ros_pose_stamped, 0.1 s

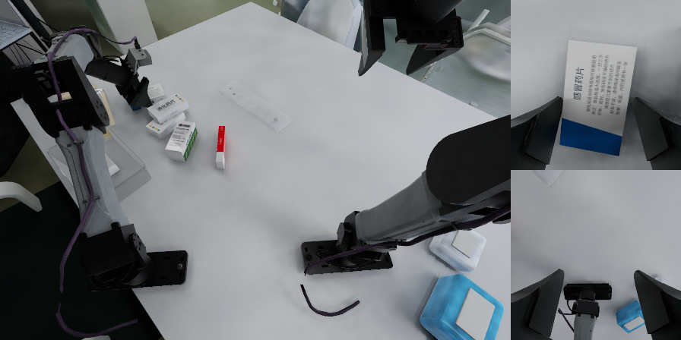R 271 -273 319, 46 -1 -89, -2 -100 0, 87. L 569 327 27, 41 -54 -73, -86 -50 -11, 86. Camera -83 -2 552, 52 -6 -85, -7 -100 3
right_pose: {position: {x: 0.2707, y: -0.2728, z: 0.3188}, orientation: {x: 0.972, y: -0.007, z: 0.235, w: 0.003}}
right_gripper: {position: 0.0870}
left_pose: {position: {x: 0.5689, y: 0.3269, z: 0.0267}, orientation: {x: 0.798, y: -0.480, z: 0.340, w: 0.133}}
left_gripper: {position: 0.0863}

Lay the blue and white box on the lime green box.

right_pose: {position: {x: 0.2706, y: -0.2728, z: 0.3189}, orientation: {x: 0.972, y: -0.007, z: 0.235, w: 0.003}}
left_pose: {position: {x: 0.5718, y: 0.3291, z: 0.0295}, orientation: {x: 0.797, y: -0.480, z: 0.344, w: 0.128}}
left_gripper: {position: 0.0866}
